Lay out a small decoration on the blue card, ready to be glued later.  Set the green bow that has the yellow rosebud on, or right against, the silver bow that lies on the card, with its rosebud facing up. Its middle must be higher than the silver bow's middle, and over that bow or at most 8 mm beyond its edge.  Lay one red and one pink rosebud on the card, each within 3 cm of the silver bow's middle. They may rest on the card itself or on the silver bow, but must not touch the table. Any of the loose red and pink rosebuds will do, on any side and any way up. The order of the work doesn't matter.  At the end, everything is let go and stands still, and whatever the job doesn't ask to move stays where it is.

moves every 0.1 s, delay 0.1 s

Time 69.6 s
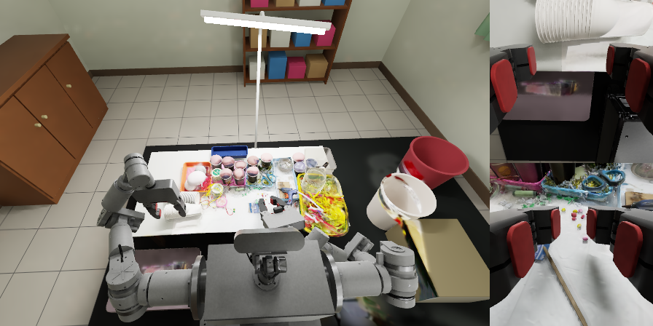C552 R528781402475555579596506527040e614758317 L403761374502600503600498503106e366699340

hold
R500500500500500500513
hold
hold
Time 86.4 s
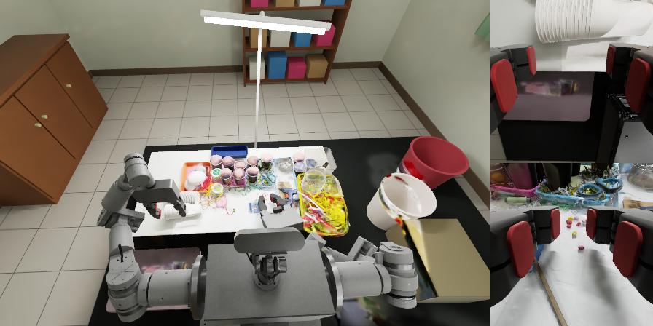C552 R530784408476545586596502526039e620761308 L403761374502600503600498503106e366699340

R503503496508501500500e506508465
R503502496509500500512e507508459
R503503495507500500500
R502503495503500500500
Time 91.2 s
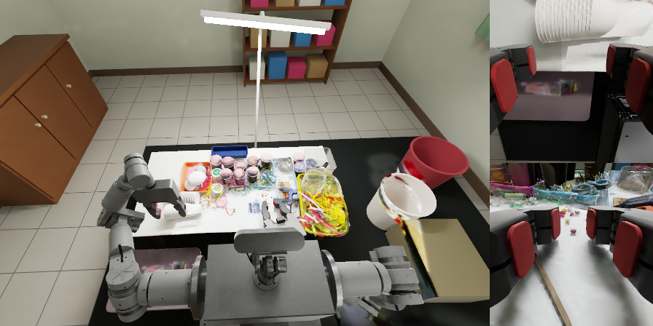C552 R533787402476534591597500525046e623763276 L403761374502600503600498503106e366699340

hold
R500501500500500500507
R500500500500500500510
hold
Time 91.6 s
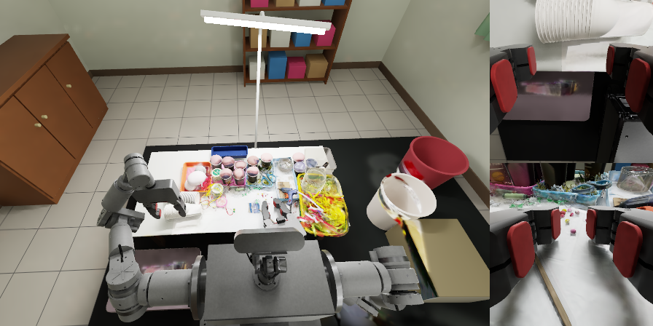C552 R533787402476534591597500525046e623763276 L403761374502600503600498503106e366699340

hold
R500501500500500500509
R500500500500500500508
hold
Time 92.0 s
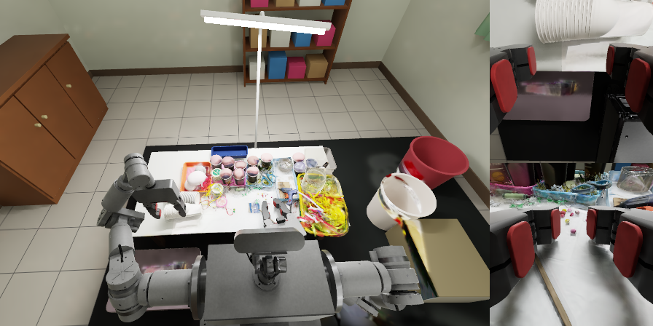C552 R533787402476534591597500525043e623763276 L403761374502600503600498503106e366699340

hold
R500500500500500500509
R500500500500500500505
hold
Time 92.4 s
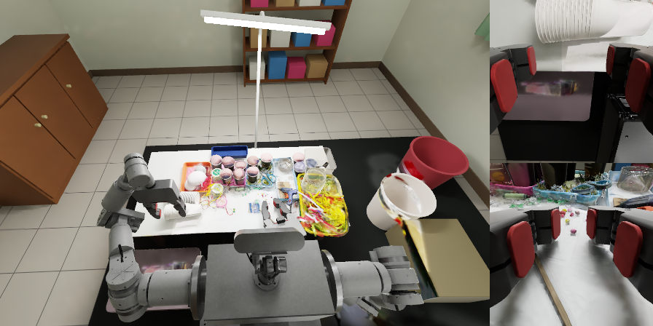C552 R533787402476534591597500525039e623763276 L403761374502600503600498503106e366699340

hold
R500500500500500500512
hold
hold
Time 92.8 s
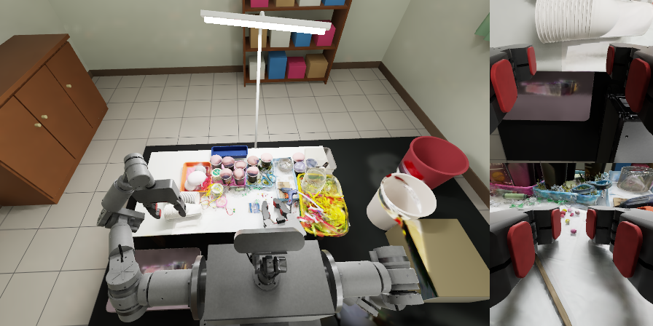C552 R533787402476534591597500525034e623763276 L403761374502600503600498503106e366699340

R500500500500500500507
R500500500500500500510
hold
hold
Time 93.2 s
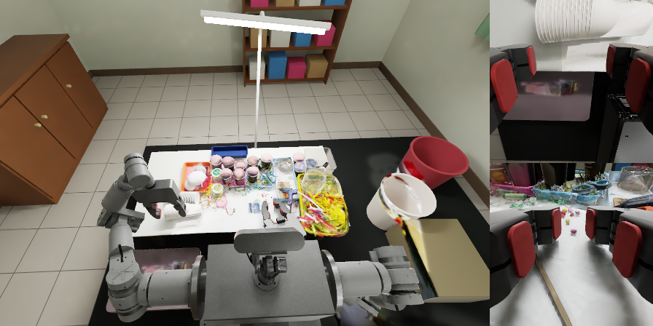C552 R533787402476534591597500525031e623763276 L403761374502600503600498503106e366699340

R500500500500500500509
R500500500500500500507
hold
hold
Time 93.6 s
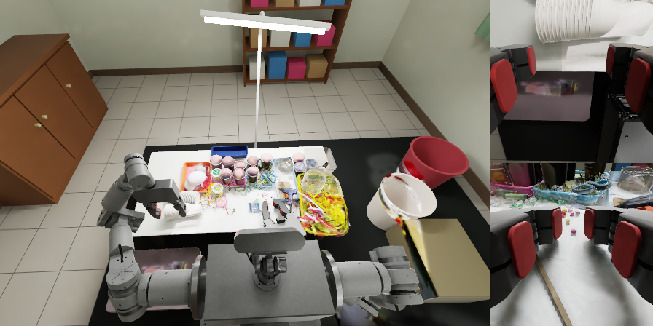C552 R533786402476534591597500525029e623763276 L403761374502600503600498503106e366699340

R500500500500500500509
R500501500500500500505
hold
hold
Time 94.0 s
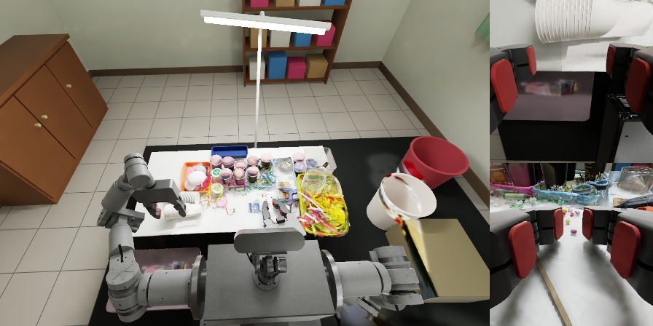C552 R533786402476534591597500525031e623763276 L403761374502600503600498503106e366699340

R500500500500500500512
hold
hold
R500500501500500500507
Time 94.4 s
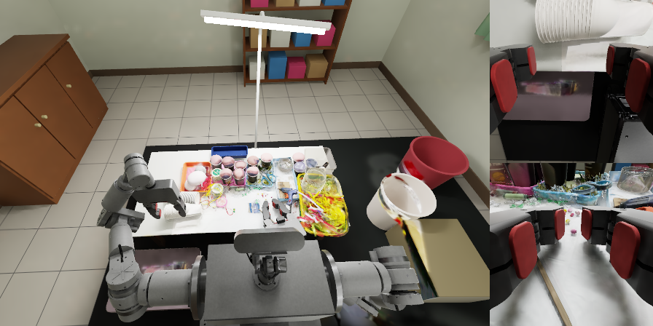C552 R533786402476534591597500525035e623763276 L403761374502600503600498503106e366699340

R500500502500500500509
R499500502
R499501502
R500501503500500500509
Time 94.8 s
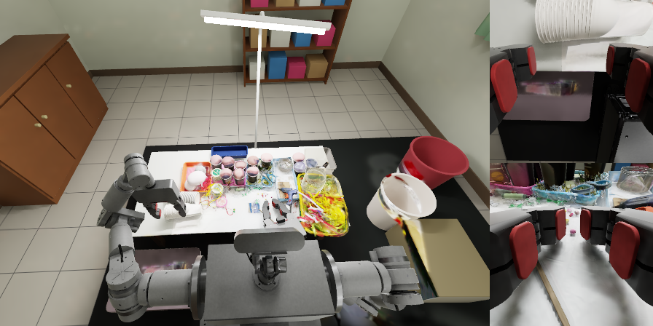C552 R533787402477534591597499525039e622763275 L403761374502600503600498503106e366699340

R500500503500500500508e497500495
R500500503e496499494
R499501502
R499500502501500500508
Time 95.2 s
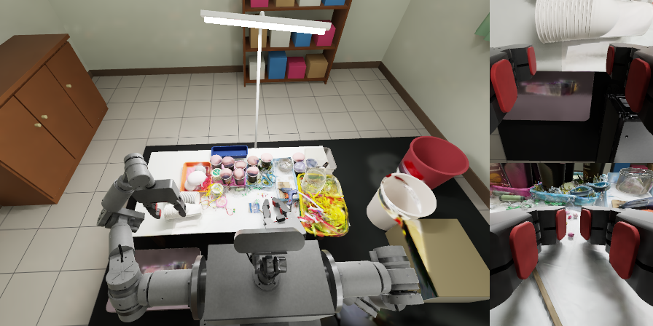C552 R533787404477534591597499525042e621763275 L403761374502600503600498503106e366699340

R499500502501500500506
R500500502
R500500503
R500501503500500500511
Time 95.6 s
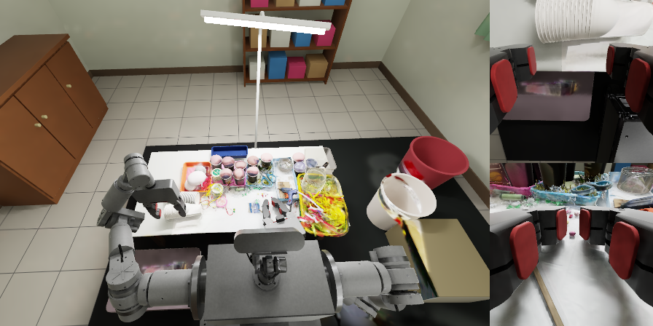C552 R533787404477533591597499525047e621763275 L403761374502600503600498503106e366699340

R499501502
R499500502e496499495
R499500501500500500507e496499494
R500502500500500500509
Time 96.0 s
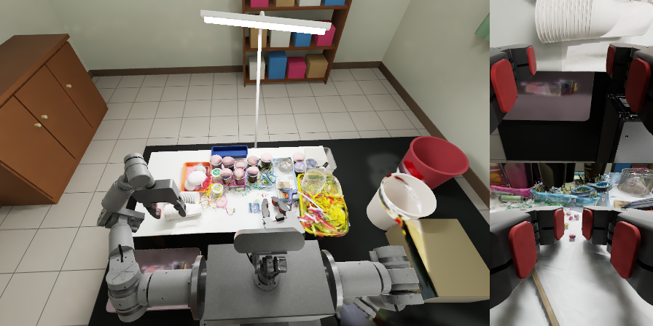C552 R532787405477533591597500525048e620763275 L403761374502600503600498503106e366699340

R501503500
R500502500
R500502500500500500509
R500502501500500500507
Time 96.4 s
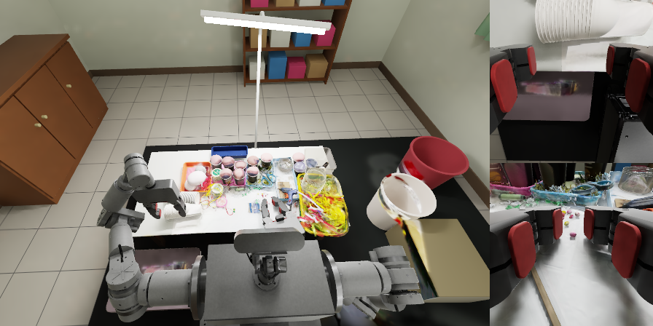C552 R532788405477533591597499525048e620763274 L403761374502600503600498503106e366699340

R500502501
R500502500e497499494
R500502500500500500508e497499493
R500502500500500500505
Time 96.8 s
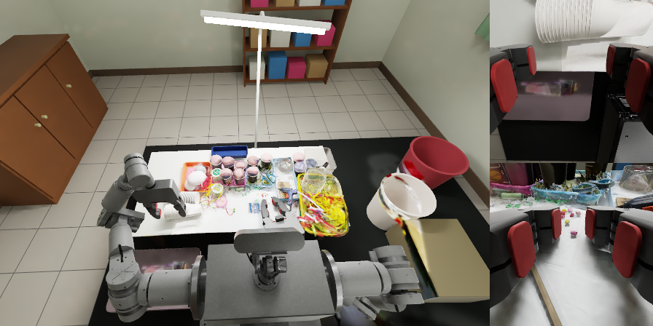C552 R533788406477533592597499525046e620763273 L403761374502600503600498503106e366699340

R500502500
R500501500500500500507
R500502500500500500506
R500502500
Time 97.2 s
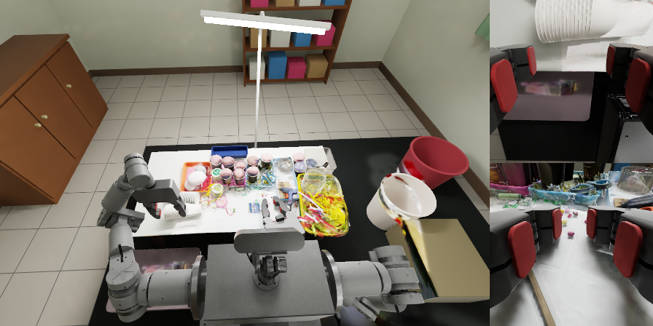C552 R533789406477532592597499525039e620763272 L403761374502600503600498503106e366699340

hold
R500502500499500500510
R500503500
R500502500e497499494
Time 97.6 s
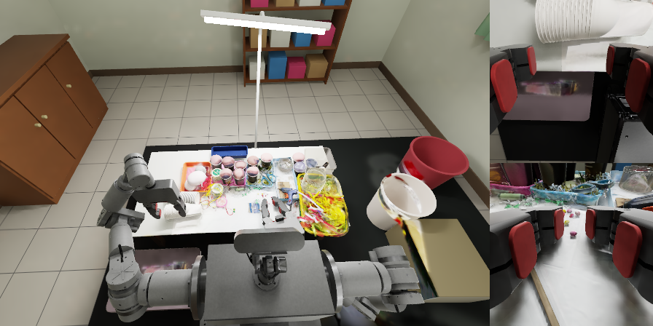C552 R532789406476533592597500525037e619763272 L403761374502600503600498503106e366699340

R500503500500500500506e497499493
R500503500
R500502499
R500503499
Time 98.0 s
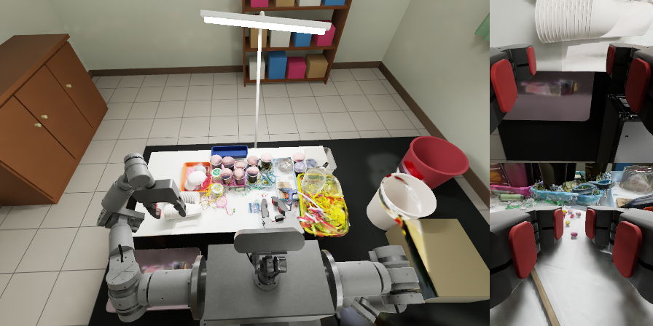C552 R532789406476532592597500525042e618763271 L403761374502600503600498503106e366699340

R500504500
R500503500
R501503500
R501504499
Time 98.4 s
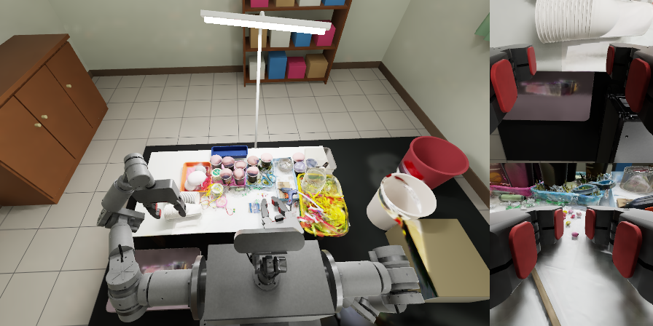C552 R532789406476532592597500525042e618763271 L403761374502600503600498503106e366699340

R501503499
R500500500
hold
R501501499
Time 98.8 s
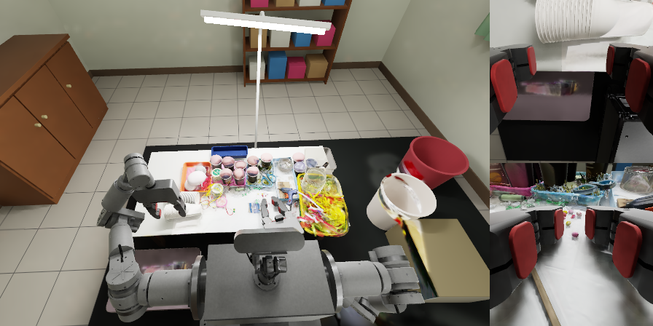C552 R531789406476532592597500525042e618763271 L403761374502600503600498503106e366699340

R501500499
R501500500
R500500501
R500499501
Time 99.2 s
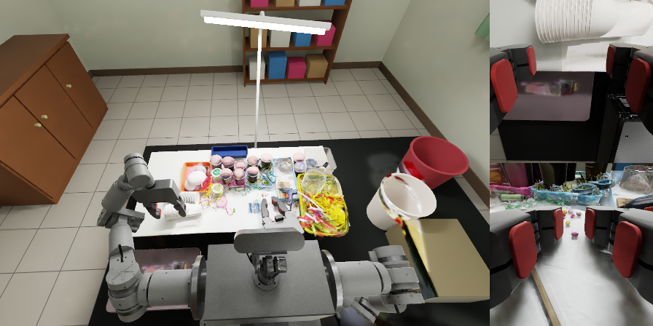C552 R532789406476532592597500525042e618763271 L403761374502600503600498503106e366699340

R501499500
hold
hold
hold
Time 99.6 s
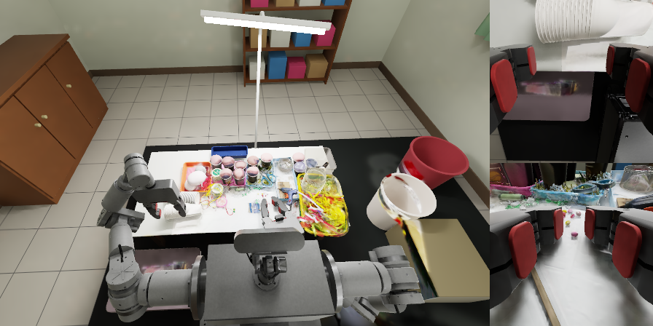C552 R532789406476533591597500525042e618763271 L403761374502600503600498503106e366699340

R501501500500500500461
R502502500500499500461
R500502500
R500502500
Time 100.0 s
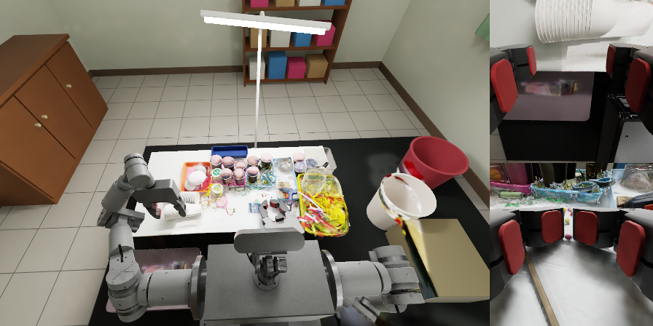C552 R532790406476533591597500526002e619763271 L403761374502600503600498503106e366699340

hold
hold
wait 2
R500495500
R500490500
